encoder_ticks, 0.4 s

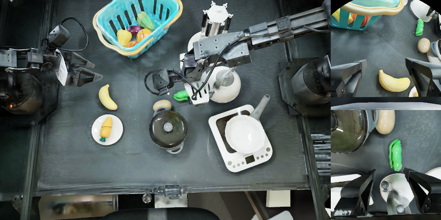R joints 1 12 12 3 63 -8, -27 -73 76, -4 4 -100, 98 17 -3, 56. L joints 11 -45 79 6 1 -38, 46 223 95, 14 -80 -58, -77 -46 44, 62. Camera -292 10 792, 28 0 -96, -3 -100 -1
2064,2185,2188,2077,2759,1953,56,2171,1533,2949,2112,2065,1616,62

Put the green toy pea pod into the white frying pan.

2050,2231,2153,2050,2769,1922,55,2171,1533,2949,2112,2065,1616,62
